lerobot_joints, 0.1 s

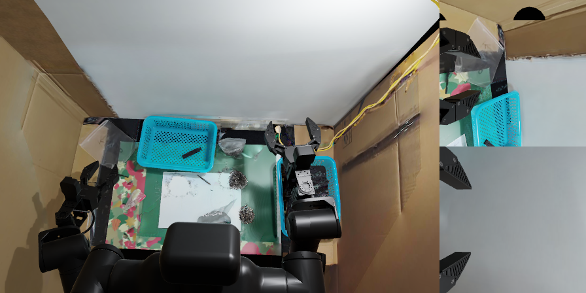R joints 6 -8 -12 -160 -17 72 4, 482 -242 278, 96 13 -24, 13 -99 1, 108. L joints 37 9 41 -148 16 51 -35, 349 367 109, 83 -16 -54, -18 -98 1, 62. Camera 80 -49 1229, 30 2 -95, 3 -100 -1
{"right_j1.pos": 6.4, "right_j2.pos": -7.6, "right_j3.pos": -12.5, "right_j4.pos": -159.8, "right_j5.pos": -17.3, "right_j6.pos": 71.6, "right_j7.pos": 3.6, "right_grip.pos": 100, "left_j1.pos": 36.8, "left_j2.pos": 9.2, "left_j3.pos": 41.4, "left_j4.pos": -147.8, "left_j5.pos": 16.4, "left_j6.pos": 51.4, "left_j7.pos": -35.3, "left_grip.pos": 57}

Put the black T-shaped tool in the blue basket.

{"right_j1.pos": 6.4, "right_j2.pos": -7.6, "right_j3.pos": -12.5, "right_j4.pos": -159.8, "right_j5.pos": -17.3, "right_j6.pos": 71.6, "right_j7.pos": 3.6, "right_grip.pos": 100, "left_j1.pos": 41.7, "left_j2.pos": 6.7, "left_j3.pos": 43.8, "left_j4.pos": -146.4, "left_j5.pos": 18.8, "left_j6.pos": 47.4, "left_j7.pos": -33.3, "left_grip.pos": 26}
